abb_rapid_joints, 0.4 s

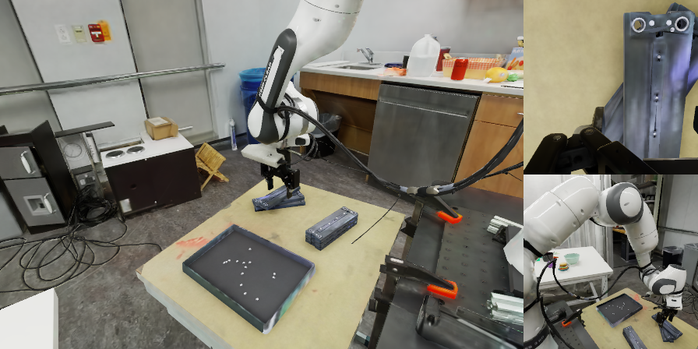R joints -4 53 -9 -105 19 156 72, 592 -142 -70, -1 1 -100, 99 -15 -1, 78. Camera 180 489 398, 54 -70 -47, -81 -59 -4
MoveAbsJ [-3.6,53.3,-8.8,-104.5,18.8,155.9,72.5], vmax, fine, tool0;
g_MoveTo 78.2;

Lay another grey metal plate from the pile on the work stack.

MoveAbsJ [-3.6,54.3,-8.8,-103.2,18.9,156.0,72.5], vmax, fine, tool0;
g_MoveTo 38.3;
